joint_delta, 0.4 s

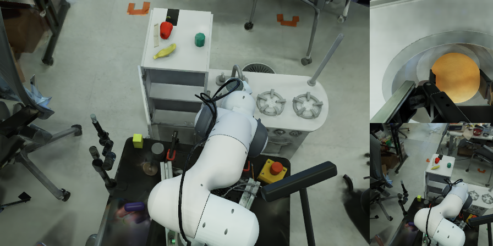R joints -11 101 6 -54 -21 169 12, 692 -53 -396, 27 -2 -96, 8 100 0, 54. Camera -190 7 1106, 45 8 -89, 17 -98 0

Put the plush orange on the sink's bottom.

R501495498501502503499460
